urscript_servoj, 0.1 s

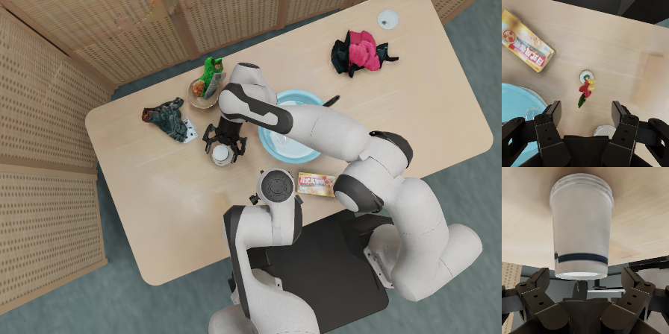R joints 18 55 15 -76 40 101 5, 482 219 98, -64 53 -56, -64 -77 0, 85. L joints -5 -30 -20 -159 -13 130 104, 323 100 228, 0 0 -100, -27 96 0, 60. Camera 325 154 1329, 7 -2 -100, -32 -95 -1
servoj([0.3111, 0.9622, 0.2544, -1.3285, 0.7001, 1.7695, 0.0868]) # right
rq_move(1) # right
servoj([-0.0956, -0.5200, -0.3562, -2.7675, -0.2237, 2.2613, 1.8181]) # left
rq_move(75) # left

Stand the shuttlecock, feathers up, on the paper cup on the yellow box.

servoj([0.3244, 1.0013, 0.2425, -1.2850, 0.6758, 1.7754, 0.0843]) # right
rq_move(0) # right
